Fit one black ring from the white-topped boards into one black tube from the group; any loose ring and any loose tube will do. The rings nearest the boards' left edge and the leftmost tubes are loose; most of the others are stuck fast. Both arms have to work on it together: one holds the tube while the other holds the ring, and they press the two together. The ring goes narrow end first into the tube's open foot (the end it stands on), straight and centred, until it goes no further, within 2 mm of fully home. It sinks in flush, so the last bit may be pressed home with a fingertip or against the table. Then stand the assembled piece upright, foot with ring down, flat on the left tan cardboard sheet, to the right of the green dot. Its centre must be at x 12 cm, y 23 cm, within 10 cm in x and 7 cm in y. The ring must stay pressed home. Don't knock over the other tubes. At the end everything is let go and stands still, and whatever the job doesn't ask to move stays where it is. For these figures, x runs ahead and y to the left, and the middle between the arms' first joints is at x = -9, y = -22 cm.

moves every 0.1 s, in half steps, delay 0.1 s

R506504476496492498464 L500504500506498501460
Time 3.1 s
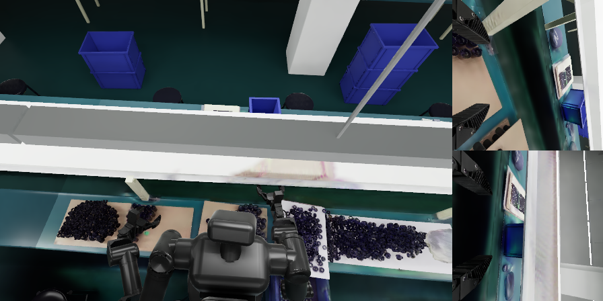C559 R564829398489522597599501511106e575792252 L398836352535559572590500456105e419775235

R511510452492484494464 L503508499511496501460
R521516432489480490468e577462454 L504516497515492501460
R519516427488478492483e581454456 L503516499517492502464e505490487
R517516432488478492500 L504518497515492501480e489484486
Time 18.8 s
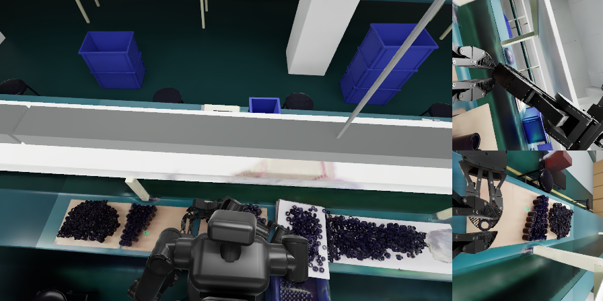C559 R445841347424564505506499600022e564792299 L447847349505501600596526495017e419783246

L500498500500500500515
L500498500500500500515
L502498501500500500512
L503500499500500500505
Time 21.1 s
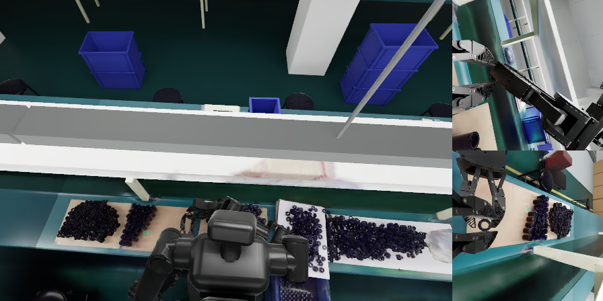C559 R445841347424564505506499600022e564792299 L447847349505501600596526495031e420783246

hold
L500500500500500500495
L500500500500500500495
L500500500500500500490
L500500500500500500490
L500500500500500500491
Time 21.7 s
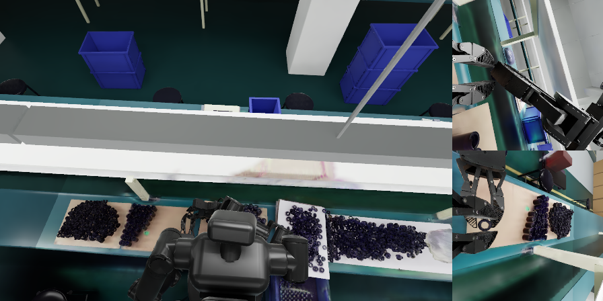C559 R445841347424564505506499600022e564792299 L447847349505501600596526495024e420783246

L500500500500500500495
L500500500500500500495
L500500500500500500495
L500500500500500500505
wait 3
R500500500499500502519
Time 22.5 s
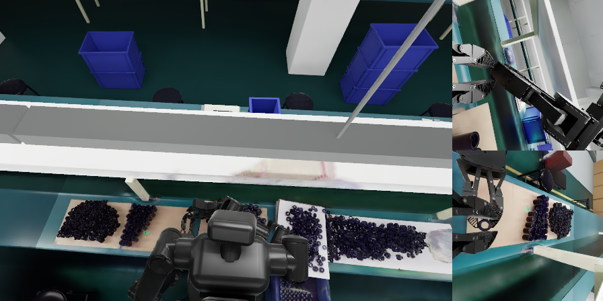C559 R445841347424564505506499600022e564792299 L447847349505501600596526495022e420783246

R500500500499500502519
R500502500498500499515
R502502501498500499506
hold
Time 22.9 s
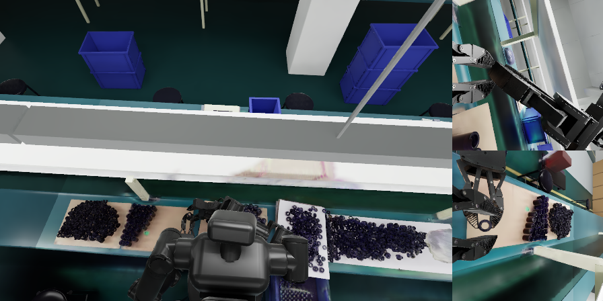C559 R445841347423564504506500600038e564793299 L447846349505501600596526495022e420783246

hold
hold
hold
R521488498501500494531
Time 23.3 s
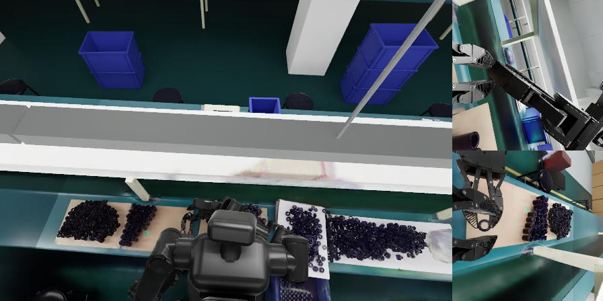C559 R445841347423564504506500600039e564792299 L447846349505501600596526495022e420783246

R542476492501500489531
R557480489500500487523
R566496485500500482508
R574504484499500479500
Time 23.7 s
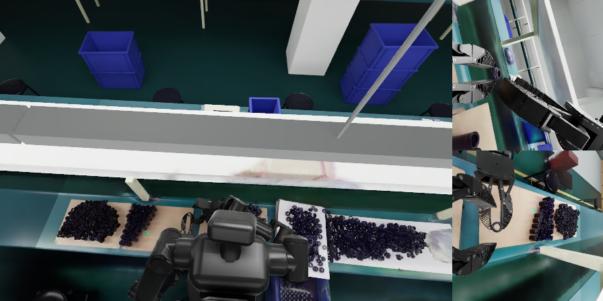C559 R454839345429570504506501600068e568792300 L447846349505501600596526495022e420783246

R547500488499500488500e532488516
R543512491501500489500e531488514
R552522491501498485500
R551524488499500484500
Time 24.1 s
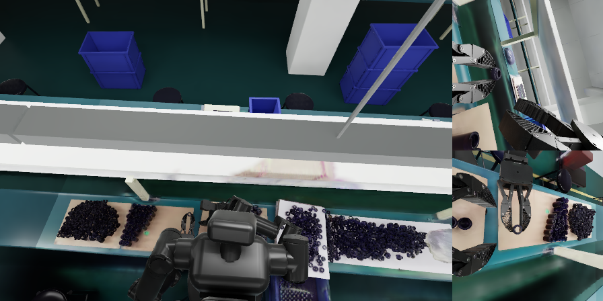C559 R465841343437578504507501600069e575790303 L447846349505501600596526495022e420783246

R540518491499500488500
R520510492
R508516497
R501520498
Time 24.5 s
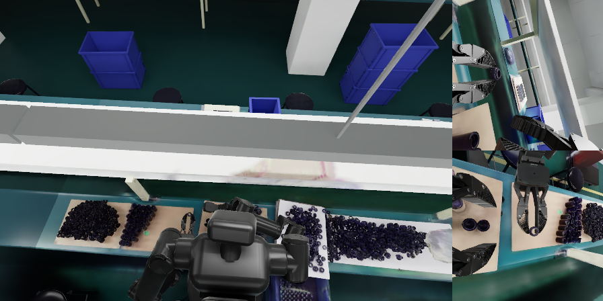C559 R472844341442581503507501600069e578789303 L447847349505501600596526495022e420783246

R504528497
R505524496
R503520495
R502518496
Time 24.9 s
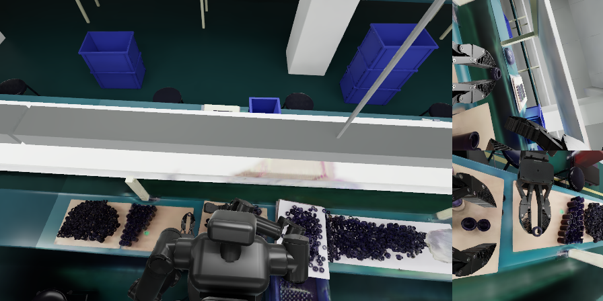C559 R472848341442581503507501600069e578789302 L447847349505501600596526495022e420783246

R502518496
R502518496
R502514496
R502508496
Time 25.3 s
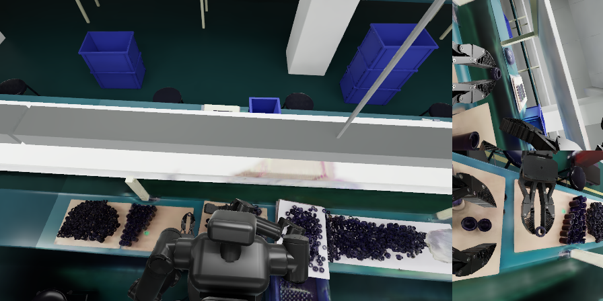C559 R472851341442581503507501600069e579789301 L447847349505501600596526495022e420783246

R501504498
R501502498
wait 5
R498508499501500498474
R496518500503500499474
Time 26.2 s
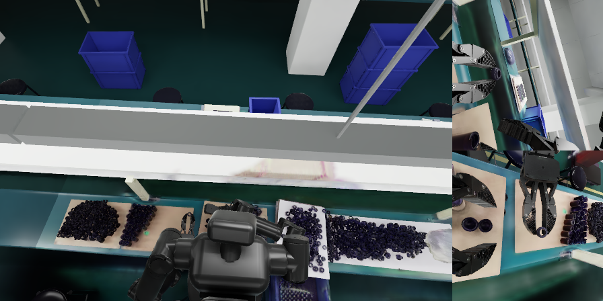C559 R473852341443582503507500600067e579789301 L447847349505501600596526495022e420783246

R494522499501498498479
R496522498500500500492
R497516501
R500516500
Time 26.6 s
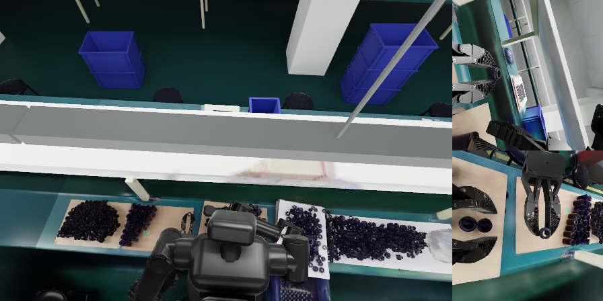C559 R472856341443582504506499600044e578790300 L447847349505501600596526495022e420783246

R502516501
R500516500
R500516500
R500510500
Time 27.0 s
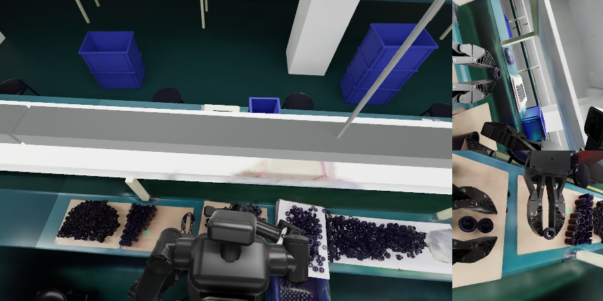C559 R472859341443582504507499600043e578790299 L447847349505501600596526495022e420783246

hold
hold
hold
R497498501500498500473
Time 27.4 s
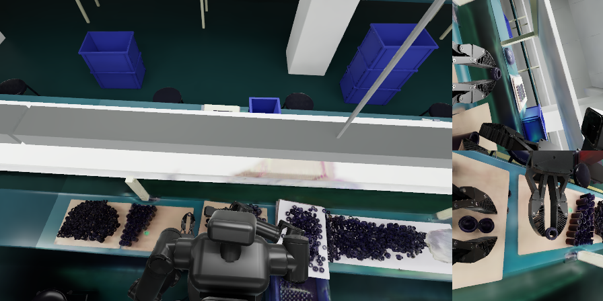C559 R472860341443582504507499600043e578790299 L447847349505501600596526495022e420783246

R498498499500498500473
R499498502500500500479
R499500502500500500489
R499500502500500500489
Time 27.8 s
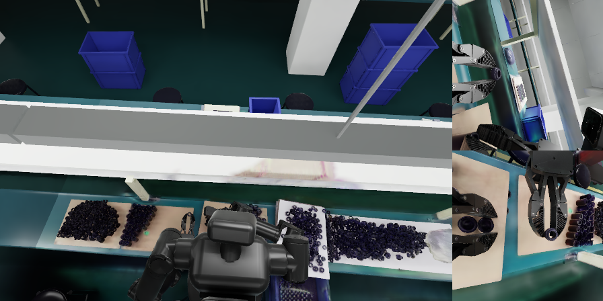C559 R472860341443582504506500600028e577790300 L447847349505501600596526495022e420783246

R500500500500500500489
R497472501
R495446502
R488412505
R487394504
R481382506
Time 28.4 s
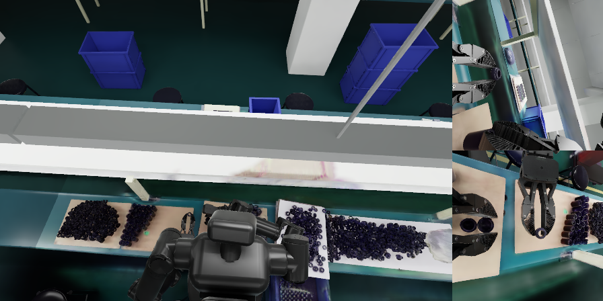C559 R472848341444583503507500600028e577789303 L447847349505501600596526495022e420783246

R478382507502498505490
R458412512502498514490
R441442519503500520490
R444466512502500519490
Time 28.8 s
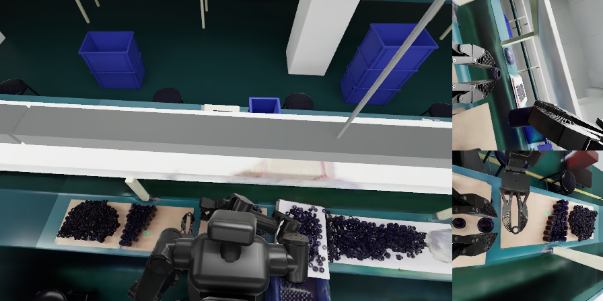C559 R465829343438579504506499600028e573787308 L447847349505501600596526495022e420783246

R448486509499500520490
R456500511498500517490
R465508507498502513490e496504494
R470504505499502511490e498502499
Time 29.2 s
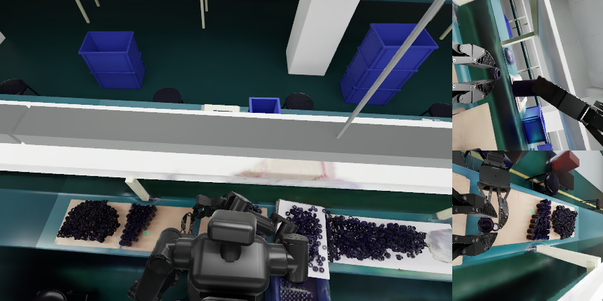C559 R455825345429570504506500600028e569789306 L447847349505501600596526495022e420783246

R479504505501500507490
R484506505501500507490
R486508502
R488512501498500504490
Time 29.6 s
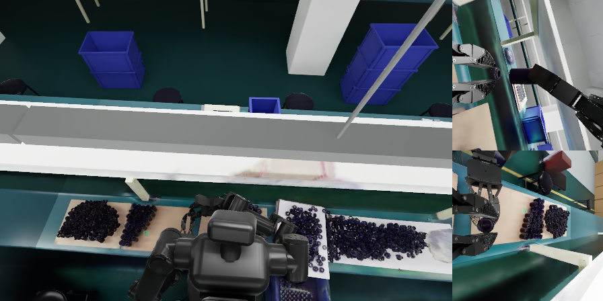C559 R450826346425566505506499600028e569789306 L447847349505501600596526495022e420783246

R490506502
R494510499
R494512499e505496507
R496514498e509494509
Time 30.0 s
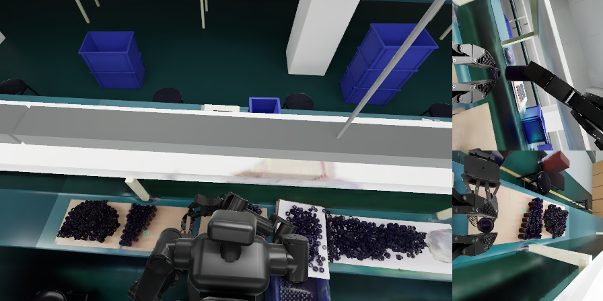C559 R448827346424565504506500600028e568790305 L447847349505501600596526495022e420783246

R502510501
R502504501
hold
hold
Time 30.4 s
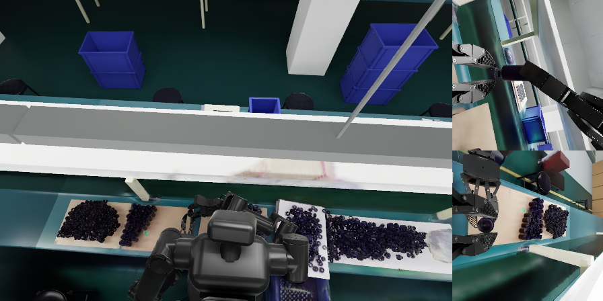C559 R448829346424565504506500600028e569789306 L447847349505501600596526495022e420783246

R503504499
R503506499
R502508501
R500510500
R498510499
R499510497
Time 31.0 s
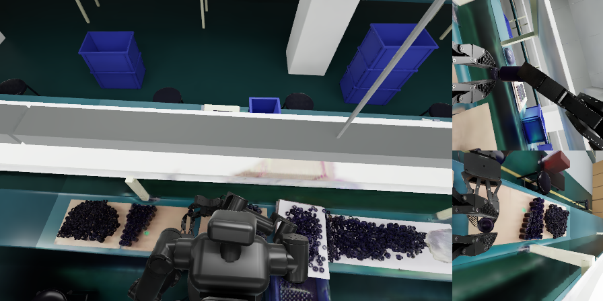C559 R448830347424565504506500600028e569789306 L447847349505501600596526495022e420783246

R499508497e507494508
R496508498e508494511
R500510504
R499508502
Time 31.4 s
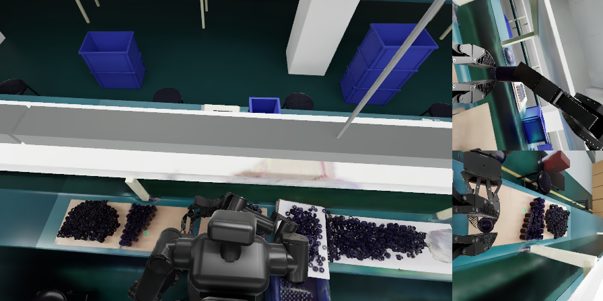C559 R448831347424565504506500600028e570788307 L447847349505501600596526495022e420783246

R498508499
R499510502
R499510502
R499512502 L503496499
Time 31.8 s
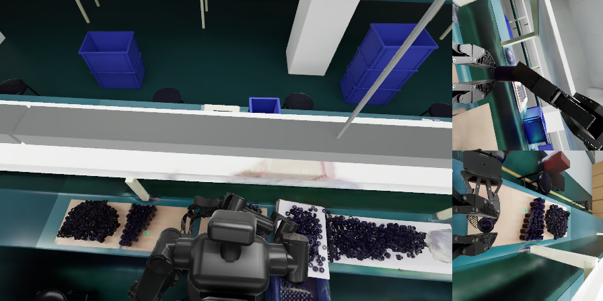C559 R447832346424564504505500600028e569788308 L447847349504502600596526495022e420783246

R500500500 L503496499
R500500500500500500490 L504496500
L504494502
L504496502
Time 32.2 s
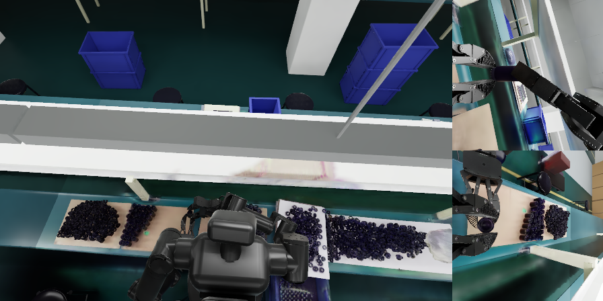C559 R447832346423564504505500600028e569788308 L447847349504501600596526496022e420783246

hold
hold
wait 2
L500502500500502500522
L500502500500500500522
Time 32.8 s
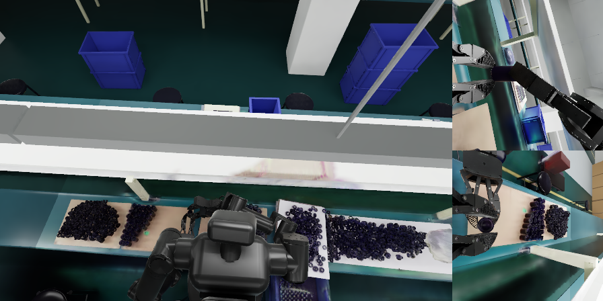C559 R447833346424564504505500600028e569788308 L447846349505501600596526495024e420783246

L498502499500500500518
L496502500500498500507
hold
hold
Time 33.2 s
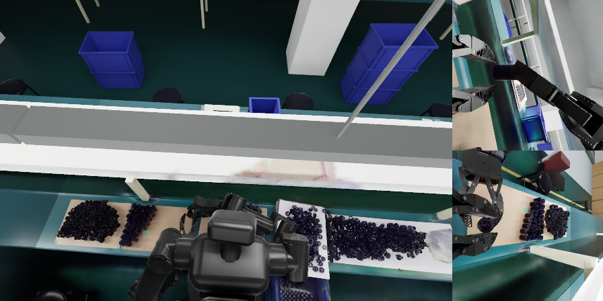C559 R447832346423564504505500600028e569788307 L448847349505501600596526495043e419783246

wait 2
L500494500491498500500
L501490498484496501500
L504480493475494501500
L505478491468494501500
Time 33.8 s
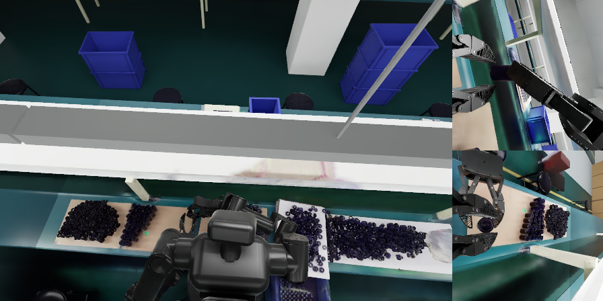C559 R447832346423564504505500600028e569788307 L448846349503510599596526495043e418779241

L506472492466494501500
L505472491466492501500
L505474494470494501500
L505476496477496502500
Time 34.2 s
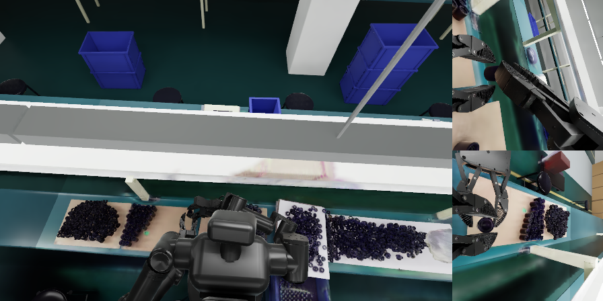C559 R447832346423564504505500600027e569788307 L448842348497534594596526494043e414769232

L501486498488498501500e506486485
L503492499e510496489
hold
hold
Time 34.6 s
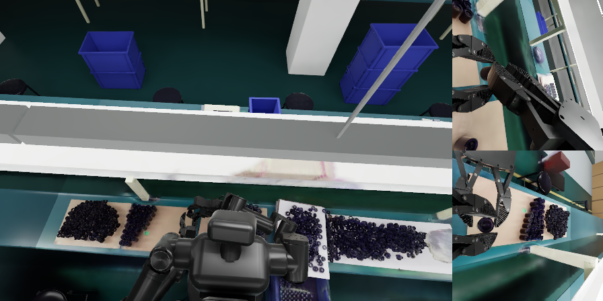C559 R447832346423564504505500600027e569788307 L449840347496541591596526493043e414766229

hold
hold
L498500499500500500473
L500500500500500500473
L500500500500500500479
